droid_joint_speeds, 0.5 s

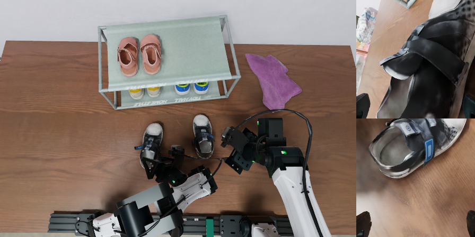R joints 2 76 52 -52 -22 -53, 259 -184 122, 22 36 -91, 84 -54 -2, 88. L joints -67 126 71 -81 -55 -80, 226 86 57, 58 72 -39, 15 -57 -81, 87. Camera 150 6 848, 28 -1 -96, 2 -100 1

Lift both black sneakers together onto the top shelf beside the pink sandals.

[0.47, -0.60, -0.62, 0.69, 0.47, 1.50, 0.03, 0.01, -1.62, -1.25, 1.57, 0.13, 0.86, 0.04]
